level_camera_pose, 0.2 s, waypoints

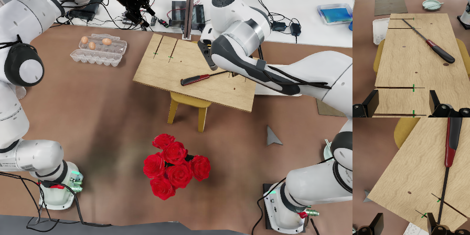R 230 768 599, 27 96 8, -36 2 93, 64. L -101 749 843, 70 68 -21, -28 0 -96, 71. Camera 1196, 2 90 44, 100 -2 0
R557692400527596508464502593064 L475687461570568479472500404071

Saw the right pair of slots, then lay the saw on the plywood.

R558691400525596510463500593064 L475687461570568479472500404070
